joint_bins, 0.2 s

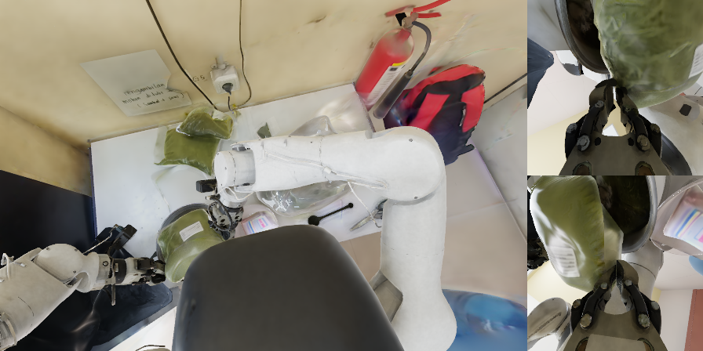R joints -139 84 141 -98 102 28 46, 248 85 211, -43 41 -80, 4 -88 -47, 0. L joints 100 68 -62 -130 -88 -29 -50, 191 253 213, -19 -59 -79, 29 -80 53, 0. Camera 175 -18 951, 27 -7 -96, -25 -97 0

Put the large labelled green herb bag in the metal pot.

113 135 121 140 126 126 135 0 155 118 118 140 128 130 131 0
